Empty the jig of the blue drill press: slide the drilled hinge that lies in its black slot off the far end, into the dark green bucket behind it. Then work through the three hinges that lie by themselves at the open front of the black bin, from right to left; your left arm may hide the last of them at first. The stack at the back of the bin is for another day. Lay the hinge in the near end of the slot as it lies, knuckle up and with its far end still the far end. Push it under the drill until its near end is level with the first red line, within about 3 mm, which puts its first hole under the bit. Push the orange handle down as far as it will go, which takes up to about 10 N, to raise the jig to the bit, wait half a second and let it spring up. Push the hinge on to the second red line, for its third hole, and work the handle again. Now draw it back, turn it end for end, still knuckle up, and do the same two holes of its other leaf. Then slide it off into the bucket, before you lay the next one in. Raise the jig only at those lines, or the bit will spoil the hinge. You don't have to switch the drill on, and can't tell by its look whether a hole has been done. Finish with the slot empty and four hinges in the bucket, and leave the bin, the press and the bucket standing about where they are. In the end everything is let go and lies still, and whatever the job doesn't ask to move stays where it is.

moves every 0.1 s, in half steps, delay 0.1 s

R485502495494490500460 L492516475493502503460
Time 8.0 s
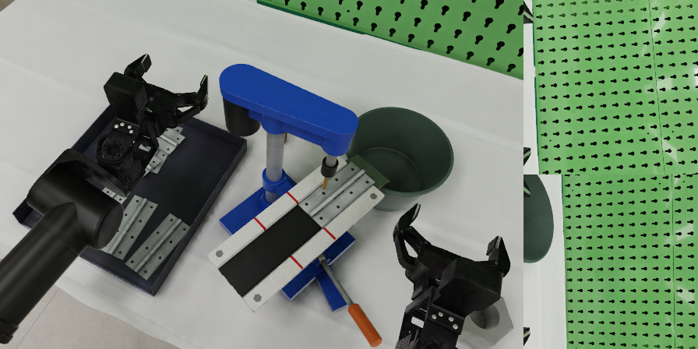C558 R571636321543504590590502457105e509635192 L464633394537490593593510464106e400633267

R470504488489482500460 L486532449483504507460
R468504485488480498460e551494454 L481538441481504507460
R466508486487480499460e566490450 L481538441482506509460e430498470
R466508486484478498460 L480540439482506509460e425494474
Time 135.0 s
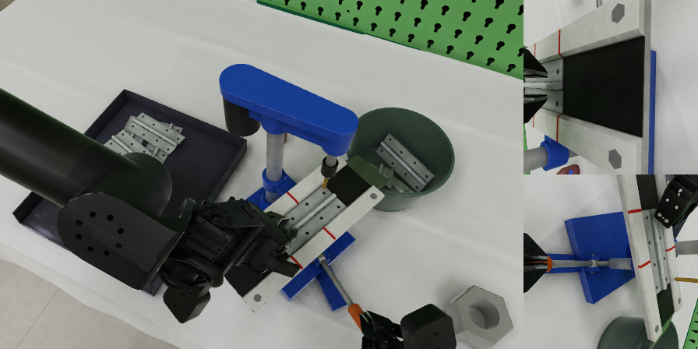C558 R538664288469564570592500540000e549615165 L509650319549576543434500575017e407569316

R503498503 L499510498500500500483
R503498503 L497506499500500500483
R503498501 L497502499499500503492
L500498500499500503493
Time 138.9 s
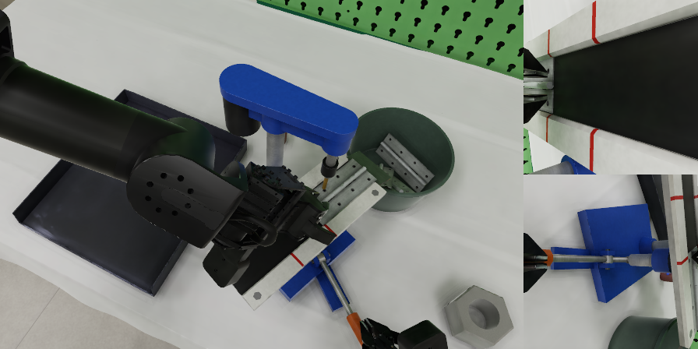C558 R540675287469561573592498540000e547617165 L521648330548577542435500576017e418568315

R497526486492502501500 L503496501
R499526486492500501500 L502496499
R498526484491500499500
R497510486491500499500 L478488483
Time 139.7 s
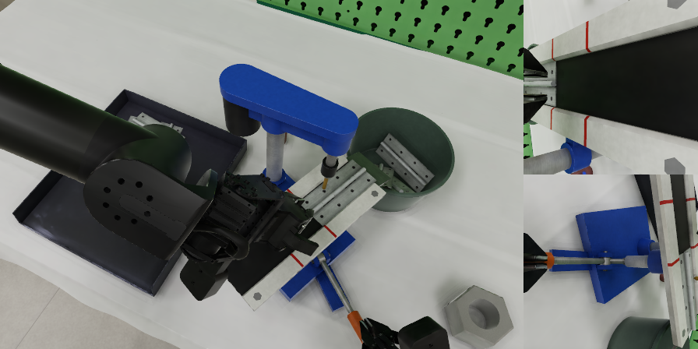C558 R540671287469563571592500540000e548616164 L513644324549576542434500575017e409566316

R499456503 L442476469
R497450508 L439478477500500500540
R496444512500500500500 L433480484500500500540
R494436517 L434482490500498500540e428502492
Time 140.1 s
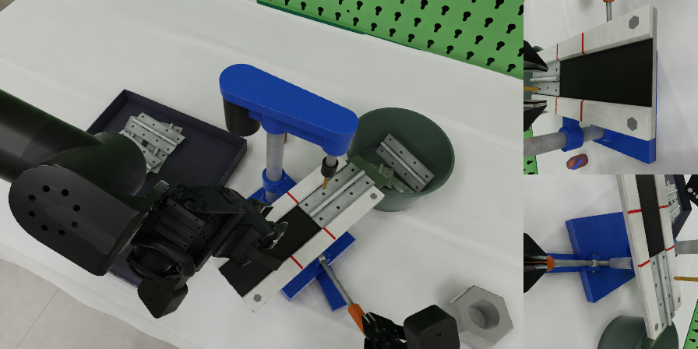C558 R538662287469564570592501540000e550614165 L502639318549576542435500576037e397565316

R489448532510496503500 L432484497500498500540e424504487
R481458544516492507500 L429486500498500501540
R475466546516490509500 L428486503498500501534
R474468549516490509500 L428484507500498500519
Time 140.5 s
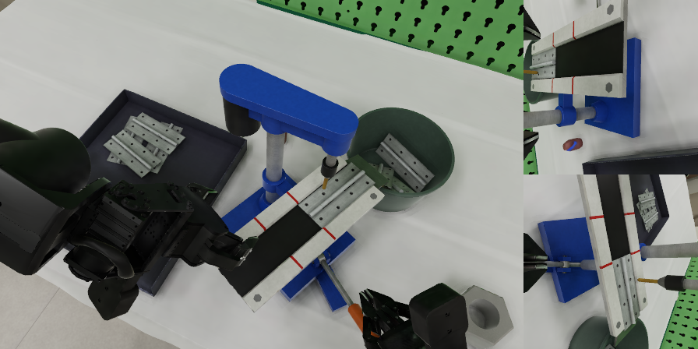C558 R536652294464557574590500543000e551615169 L488635317549576542435500576091e383564313

R472470554519490510500 L425486506500498500508
R471472552519490510500 L427486506
R466480555516490509500 L456492503
R459486559514490509500 L486496501
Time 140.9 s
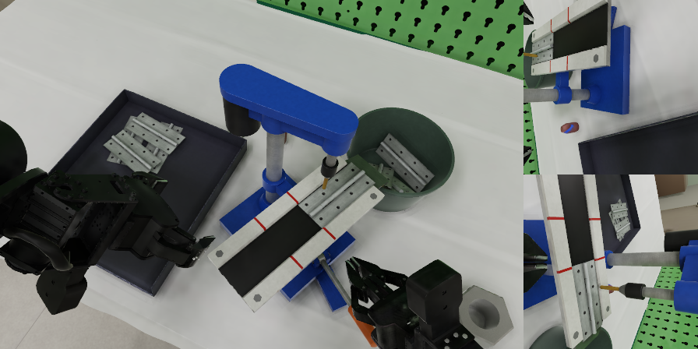C558 R530646304456545578587500549000e549619176 L474633318549576542434500575105e369562308

R462490552512492508500
R460498551509492505500
R455506555509492505500
R452506552509492505500
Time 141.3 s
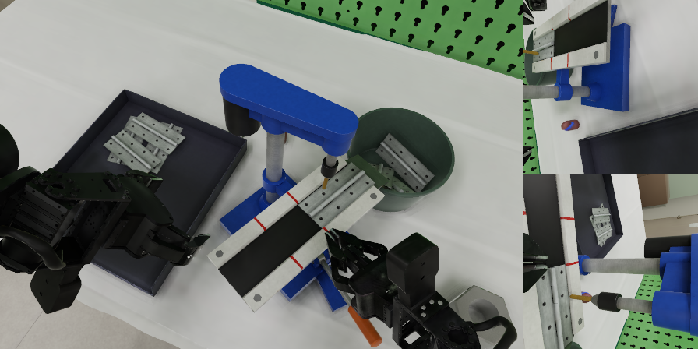C558 R523645315450536578584500554000e545623185 L474632318549576543434500575105e367562307

R459514542506494504500
R464518538506494504500
R477528524
R491534510
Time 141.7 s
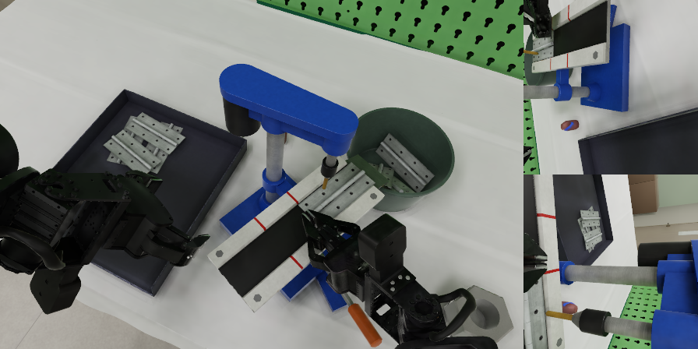C558 R515648323446531578582500557000e541626193 L473632318549576543434500575105e367562307

R520522522
R540508540
R555500551
R557500550
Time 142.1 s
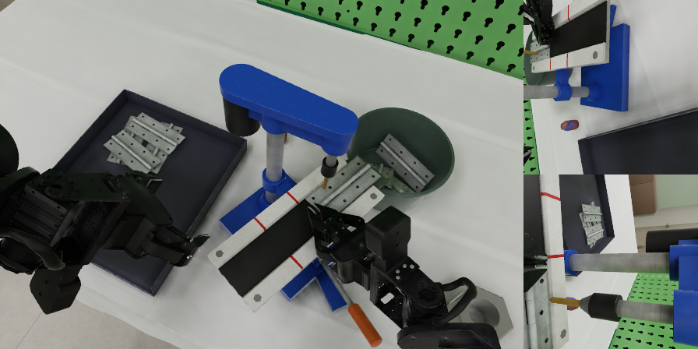C558 R520651329445530578581500558000e541625200 L473632318549576543434500575105e367562307

R557502550
R555500551
R535492512
R513484473
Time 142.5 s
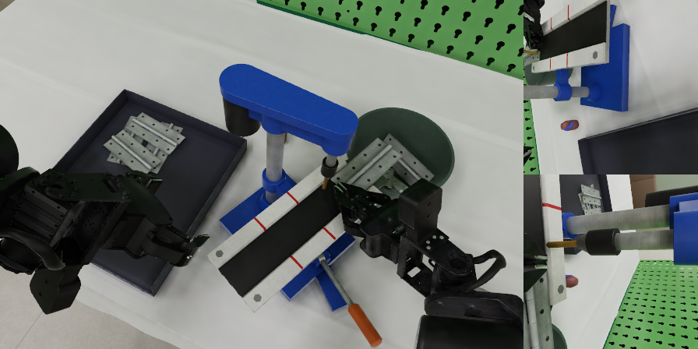C558 R531651337445530578582500558000e543622209 L473632318549576543434500575105e367562307

R513482445
R520482436
R522484442
R522484442495504498500
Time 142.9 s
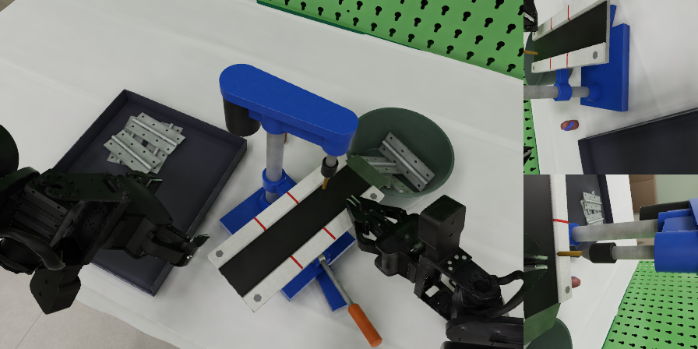C558 R534647327445530578582500558000e546622200 L473632318549576543434500575105e367562307

R525482438492508497500
R518488458494506496500
R513494467491510493500
R516490464484518491500
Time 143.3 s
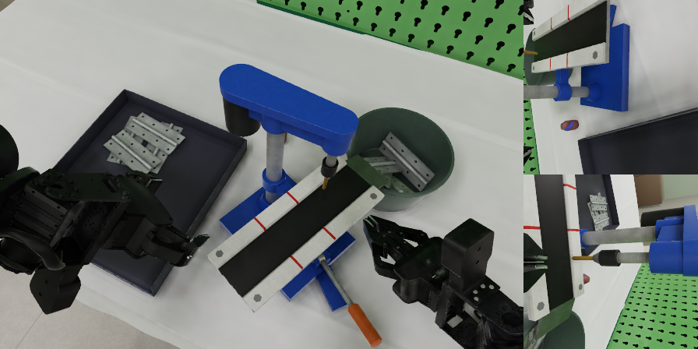C558 R539644318450536579585500553000e550620189 L473632318549576543434500575105e367562307

R522482446486518493540
R522482442491514495540
R519492449494510496540
R514494460497508497540
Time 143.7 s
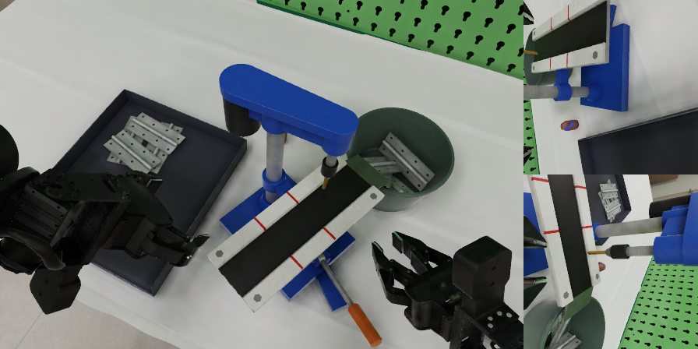C558 R543640308462544581590500543032e552617179 L473632318549576543434500575105e367562307

R512496465497506499540
R511496468497504499540
R509498475497504499539
R507498480498504501526e491502484
